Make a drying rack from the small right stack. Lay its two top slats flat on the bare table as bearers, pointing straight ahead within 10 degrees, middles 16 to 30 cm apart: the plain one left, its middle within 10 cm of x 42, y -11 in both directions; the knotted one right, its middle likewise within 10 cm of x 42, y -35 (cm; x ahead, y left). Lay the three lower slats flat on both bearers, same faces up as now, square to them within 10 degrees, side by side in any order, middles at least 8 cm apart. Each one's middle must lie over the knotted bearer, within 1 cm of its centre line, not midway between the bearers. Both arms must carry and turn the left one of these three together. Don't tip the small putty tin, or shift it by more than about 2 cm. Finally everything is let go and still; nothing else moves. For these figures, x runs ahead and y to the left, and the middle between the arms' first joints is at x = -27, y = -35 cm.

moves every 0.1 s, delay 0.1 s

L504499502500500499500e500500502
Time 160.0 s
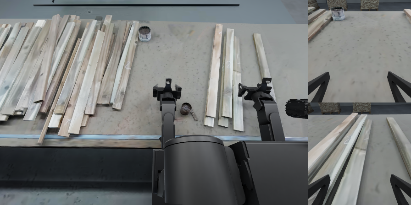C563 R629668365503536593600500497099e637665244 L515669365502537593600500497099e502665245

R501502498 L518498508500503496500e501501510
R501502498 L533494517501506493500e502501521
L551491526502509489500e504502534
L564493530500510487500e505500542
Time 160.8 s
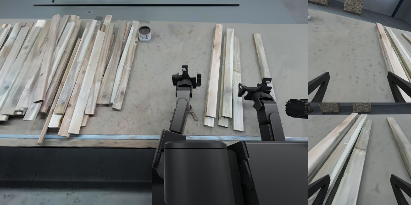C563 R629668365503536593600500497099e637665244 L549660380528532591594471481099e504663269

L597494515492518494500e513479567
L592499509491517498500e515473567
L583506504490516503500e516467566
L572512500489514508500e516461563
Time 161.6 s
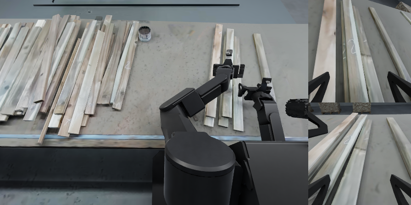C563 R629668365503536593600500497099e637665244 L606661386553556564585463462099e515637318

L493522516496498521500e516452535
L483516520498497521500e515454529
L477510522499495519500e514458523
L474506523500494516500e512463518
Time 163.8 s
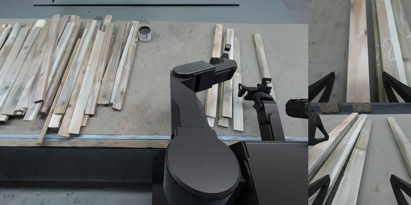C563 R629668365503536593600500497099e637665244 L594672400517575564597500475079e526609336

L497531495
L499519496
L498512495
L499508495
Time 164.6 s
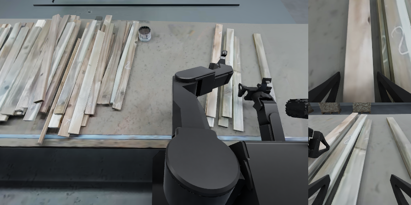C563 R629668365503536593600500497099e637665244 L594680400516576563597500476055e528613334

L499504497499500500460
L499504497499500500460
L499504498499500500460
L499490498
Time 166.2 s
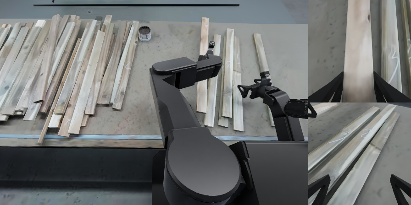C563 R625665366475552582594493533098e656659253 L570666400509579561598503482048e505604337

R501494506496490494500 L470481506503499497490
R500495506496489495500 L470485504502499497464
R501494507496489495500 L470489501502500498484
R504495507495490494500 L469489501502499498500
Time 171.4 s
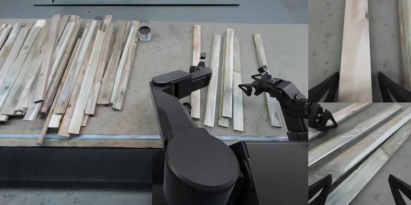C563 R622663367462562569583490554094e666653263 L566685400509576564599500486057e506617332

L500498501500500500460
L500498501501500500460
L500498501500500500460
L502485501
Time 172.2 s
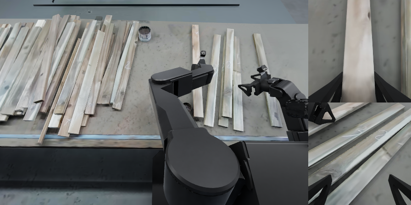C563 R621662367460563567581490558094e667652265 L565679399506579561599501489049e505613333

R505498505495490495500 L500452504504504498490
R502499504494488495500 L486459503504503499490
R504499505495491495500 L478470503
R503499505495491496494 L474479504502500500490
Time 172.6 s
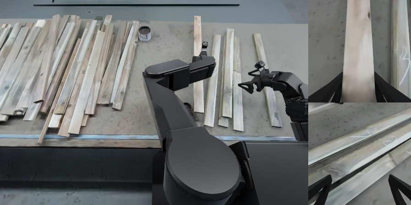C563 R619660368454569556570490571094e671647273 L561666401507578563599501489048e499606335

R501500503493490496494 L475484503
R503499506494490495500 L472486503502501498490
R504498506495490495500 L467486505503500499490
R504500504494490495500 L467486506503500499490
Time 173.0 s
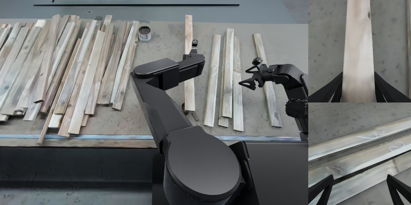C563 R617658370449575543556491582088e674641283 L548665402505578562600501491048e489604333

R504501504494491495500 L470486505503500498490
R504501505494491495495 L472485504503500498490
R503501504493490496495e509473524 L471487504502500498490
R504501505493491496500e510470525 L470489503
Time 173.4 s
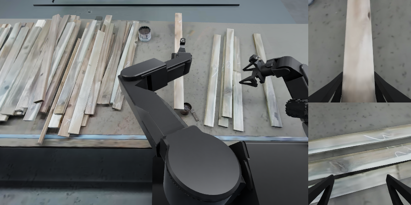C563 R614657371448581528541495591084e675634292 L533664404503577563600502493048e478602329

R508503505495491493500 L468488505502499499490
R505504504496490494500 L466489505502498499490
R501504503495490496500 L466489507502499499490
R500503504498489495500e501475521 L466498507502498499490
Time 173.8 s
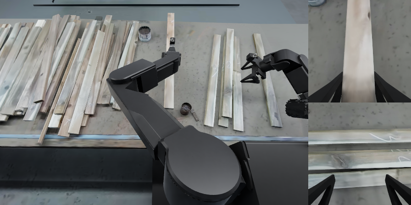C563 R615657372451586515526497597083e677625301 L520664405503578563600501493048e470600325

R498503504502487494500e501475520 L465506508502497499490
R504504502502491493500 L471508506501496500490
R508504503502492493500 L479518503501496501490
R505505502503487492500 L490526503
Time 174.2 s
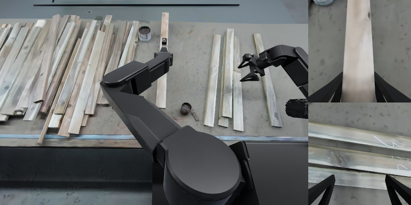C563 R614657373456589510508493599083e676617308 L511666407503576564600501495048e466600322

R499501505503485493500 L494529502
R493502505504484493500e489485519 L499527502
R489504504504483493500e487488518 L501519503
R493502502503483492500 L500512505
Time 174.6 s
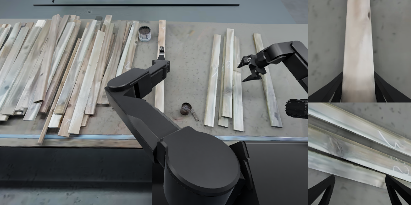C563 R616658374466594507484487598083e673613314 L508680406502577564600501495048e468606321

R491502503503484494500 L498508505
R489503503504484494500 L498507503
R488501504504484496500 L500504503
R493497503505482492500e497467517 L501502504
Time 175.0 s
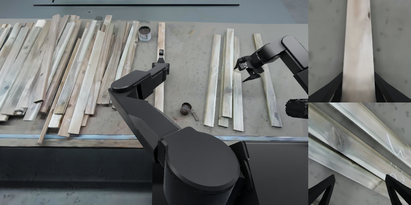C563 R615661375475597505461486591083e669609319 L508685406502577564600501496048e470609321

R493497501505481492500e496467515 L502499504
R495502500505481491500 L501497503
R496503497504482492500 L501497503501500499533
R498503498505482491500 L501497503501500499533
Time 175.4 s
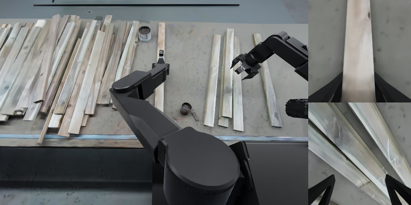C563 R612661377485599507437485576083e666596326 L508685407502577564600501496050e471609321

R501503498505482491500e492463512 L501485502500500499529
R501504499504482491500e490465511 L500475501500500500509
R505503498503485490500 L502463496
R500505498503487492500 L507456488502502499500
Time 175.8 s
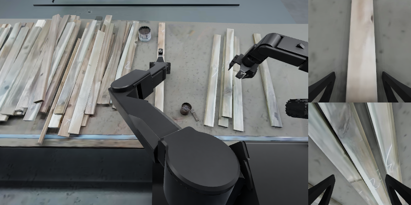C563 R612662379495599512419489558083e663583330 L506682407500577564600502498079e469608321

R494505496502487495500 L511462482502504498500
R491503498503485494500 L515467479502505497500
R490503498503484493500 L513472477501504498500
R489503496502488496500 L512478484501504498500
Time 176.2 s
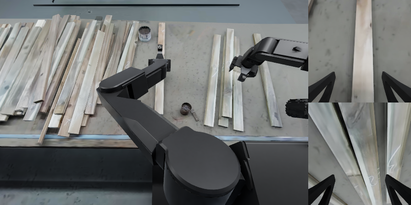C563 R614663380503599517410495543083e660578332 L505671401499577564600502499079e462602318

R489508497502488496500 L511485492501504498500
R491512500502486495500e483495508 L509491497
R491515498500491496500 L506492498
R492512499500497498500 L506493498
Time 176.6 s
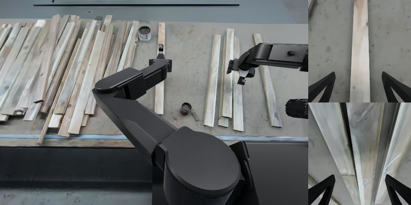C563 R612666380506598521404500528083e656576334 L507668398501577564600501497079e460601317

R494512498 L506492498
R497513499 L506492498
R496514497 L504494499
R495513498 L502497499
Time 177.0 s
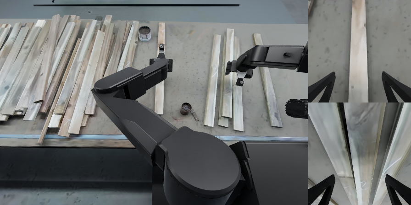C563 R612669380506598521404500527083e655577335 L508666398503576565600500496079e460600316

R494512498
R495511498
R496509497
R496507497
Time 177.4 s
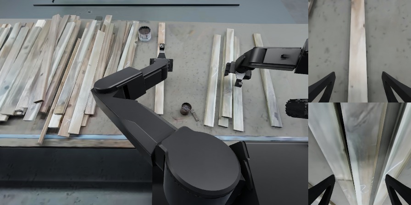C563 R611671380506598521404500527083e654578335 L508666398503576565600500495079e460600316

R495506497
R496505498
R495505497
R496504498
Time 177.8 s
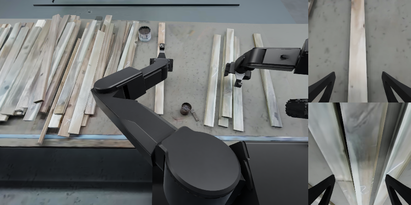C563 R611672380506598521404500527083e654579335 L508666398503576565600500495079e460600316

R498503499
hold
hold
hold
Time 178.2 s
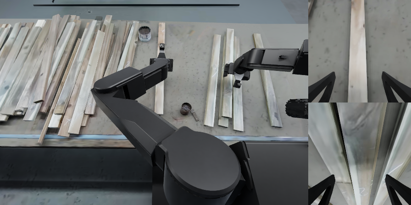C563 R611672380506598521404500527083e653580335 L508666398503576565600500495079e460600316

hold
R499509500
R499519500500499500500
R500525498
R502524498
R502512501500500500460
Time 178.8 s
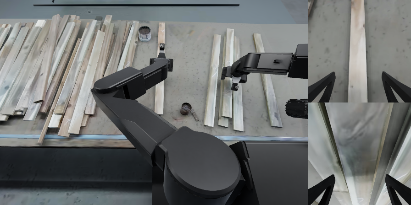C563 R610680379505598521403500525083e651584335 L508666398503576565600500495079e460600316

R501503502500500500460
R501497503501500500460
R501497503501500500460
R501497502501500500460
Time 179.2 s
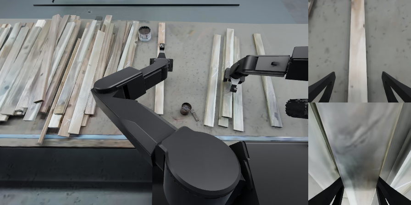C563 R610682379505598521403500525049e651586336 L508666398503576565600500495079e460600316

R501497502501500500460
R500485501
R501473501
R485464508502499500490
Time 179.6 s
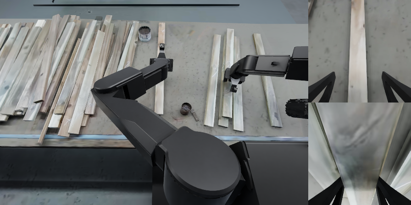C563 R610681379506598520403501525049e650585336 L508666398503576565600500495079e460600316

R471461515503497501490
R460474517502495502490
R453485518502495502490
R460492517502496501490
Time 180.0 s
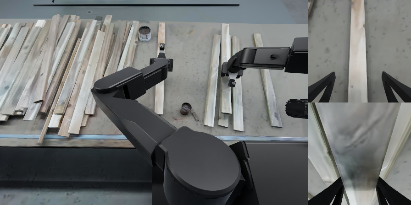C563 R600672381505598519402501520049e644579338 L508666398503576565600500495079e460600316

R467494519502497500490
R470493521503498499490
R468493521503498499490
R466493520503497500490
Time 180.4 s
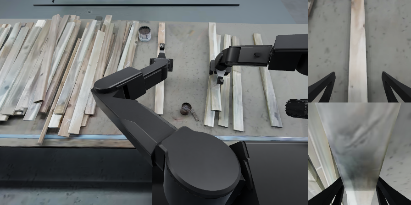C563 R585672386503598519401501514049e630579341 L508666398503576565600500495079e460600316

R466493520503497500490
R469494520502497500490
R471502519503498499490
R472510518503498499490
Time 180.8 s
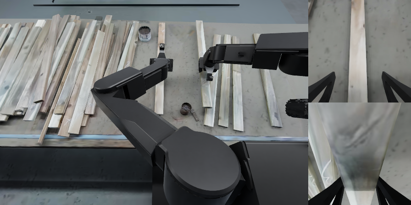C563 R570672391501598520400500508049e615580342 L508666398503576565600500495079e460600316

R484509512
R497514507e492518497
R506519507e499522497
R505519506500504502490
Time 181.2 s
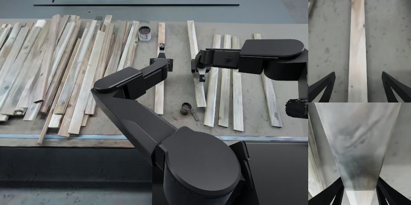C563 R564678393502598522400502503049e605586340 L508666398503576565600500495079e460600316

R502515504
R498508505
R497505505
R498506503
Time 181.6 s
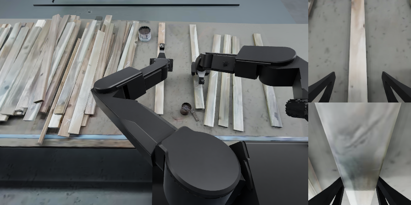C563 R565684394502598521400500506049e604592339 L508666398503576565600500495079e460600316

R499505502
R499502502
hold
R500500501501500500533e503504500
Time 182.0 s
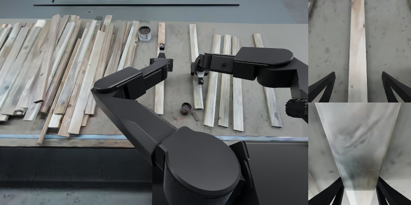C563 R565686395501598522400500507049e603593339 L508666398503576565600500495079e460600316

R500500501501500500533e503504500
R498500499499501502529
R501500499499501500509
R503500501
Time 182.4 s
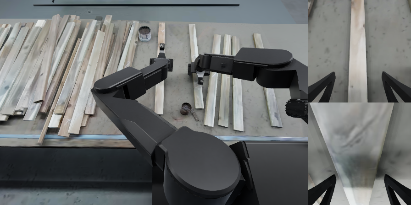C563 R564686395501597523400500506079e603594339 L508666398503576565600500495079e460600316

hold
hold
R501490500
R501480500
R501465499
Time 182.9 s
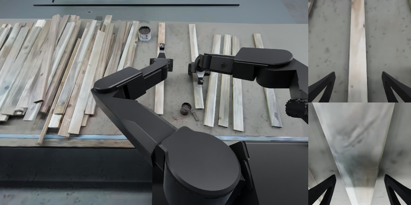C563 R564685395502597522400501507080e604592339 L508666398503576565600500495079e460600316

R508453503
R525465500501501501500
R534482495500502501500
R537495489498502501500
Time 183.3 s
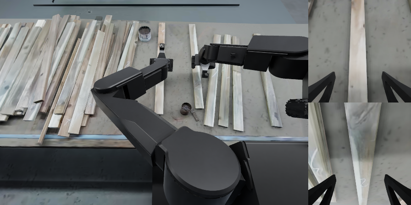C563 R568670395502597524400501508080e612583341 L508666398503576565600500495079e460600316

R535498490498502500496
R534497489498502501500
R535495492
R539495493500502501500
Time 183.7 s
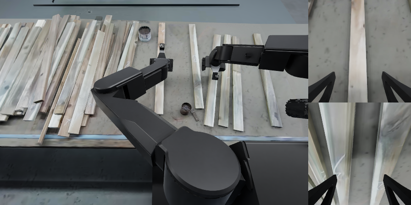C563 R582670391503598522401501511077e627582341 L508666398503576565600500495079e460600316

R539496493500503500500
R536497491499503500500
R536496492500502501496
R538495492500502501500
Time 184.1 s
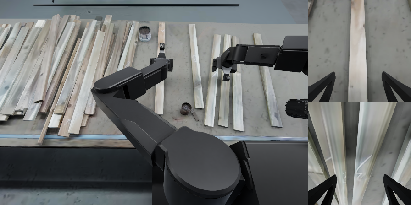C563 R594670389504598522401501514076e638581340 L508666398503576565600500495079e460600316

R539495492500503500500
R538495493500503500500
R537497491499502500500
R538497492500503500500
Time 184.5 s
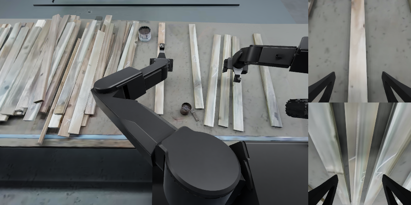C563 R610669386504597522402500518073e652579336 L508666398503576565600500495079e460600316

R537502492500503500495
R531506492500502500495
R526508493
R521507493
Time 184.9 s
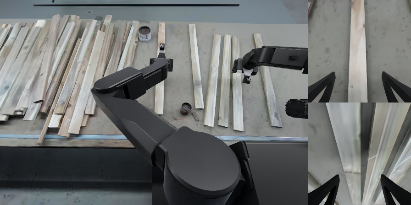C563 R621669385504597522402499522068e661578332 L508666398503576565600500495079e460600316

R517507493
R511510493
R507512494
R506513495
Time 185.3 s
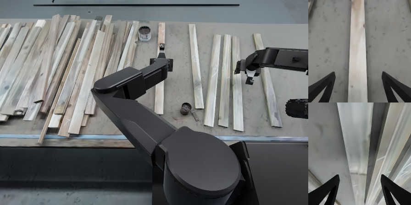C563 R625671384504597522402499522068e663578330 L508666398503576565600500495079e460600316

R506512497
R506511498
R506511499
R505510498
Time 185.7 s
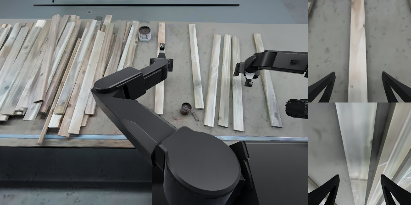C563 R625674383504597522402499522068e663580330 L508666398503576565600500495079e460600316

R505507498
R504504499
R503503499
R503503499
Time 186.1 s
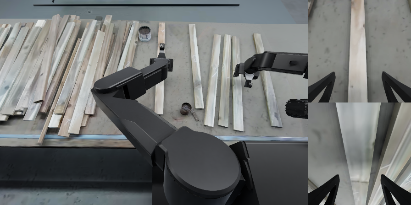C563 R626676383504597522402499522068e663582330 L508666398503576565600500495079e460600316

R502503498
R502502499
hold
hold
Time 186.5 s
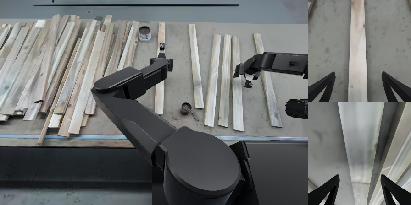C563 R626676383505598522402500522068e663582330 L508666398503576565600500495079e460600316

hold
R501509500
R501519500
R501525498
R497524499
R493512501500500500460
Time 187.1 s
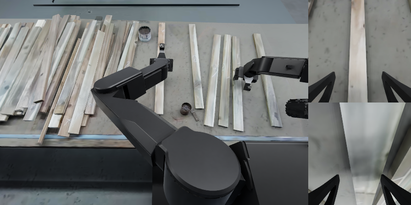C563 R628683382505598522403500523068e663586330 L508666398503576565600500495079e460600316

R494511500499500500460
R499510497498500499460
R500511494499500499464
R499508492499499499482e497507500
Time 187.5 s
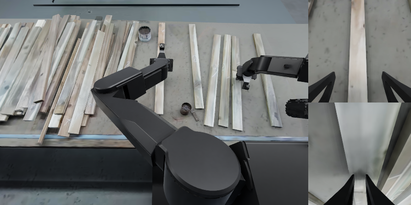C563 R627683385504597523403499523009e661586331 L508666398503576565600500495079e460600316

R501508491
R501508491
R500508492
R501493492
R501478492
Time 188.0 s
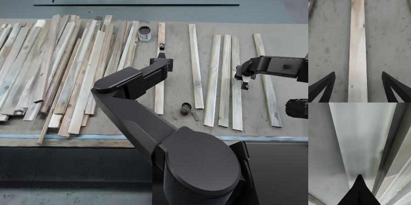C563 R626683384505597523403499522000e662586330 L508666398503576565600500495079e460600316

R514465495
R531456501
R546472500501501500500
R544490497
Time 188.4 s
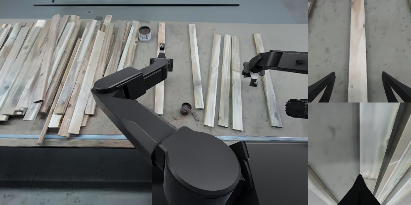C563 R634672383505597522402500522000e667579328 L508666398503576565600500495079e460600316

R538500495499499500500
R527498498
R532497498
R536495501
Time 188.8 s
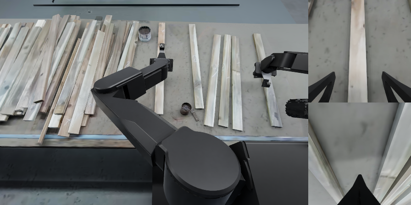C563 R645672381504598520402500519000e675576322 L508666398503576565600500495079e460600316

R546494501502501499500e524499480
R537494501e519501483
R532496500501503502500
R530500498
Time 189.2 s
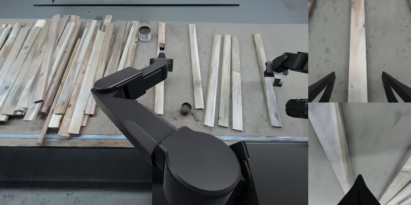C563 R659671381505597522402501517000e681575317 L508666398503576565600500495079e460600316

R544498499
R539498498500504499500
R537499498
R534499498500499500500e512504486
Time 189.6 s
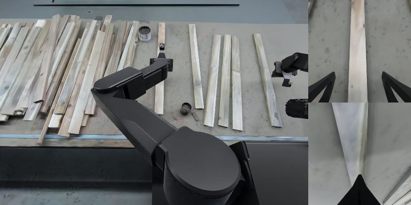C563 R670671381503597522401499517000e686575313 L508666398503576565600500495079e460600316

R545499497e515505484
R538499496501504500500
R535499500501503499500
R532502501
